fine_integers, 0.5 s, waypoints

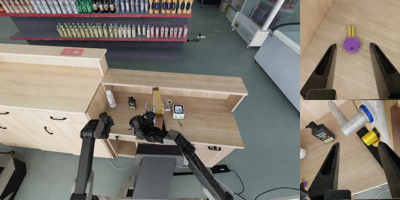R 442 31 259, 90 -16 -40, -33 -86 -40, 47. L 545 372 43, 79 29 -55, 33 -94 -2, 41. Camera -59 5 1013, 65 1 -76, 1 -100 0
44222,3135,25877,-23902,7697,-16296,4701,54492,37168,4337,-25839,-4277,-13935,4067

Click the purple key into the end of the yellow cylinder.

44242,3104,25878,-23901,7686,-16314,4724,56102,37773,1079,-25942,-4348,-13823,4120
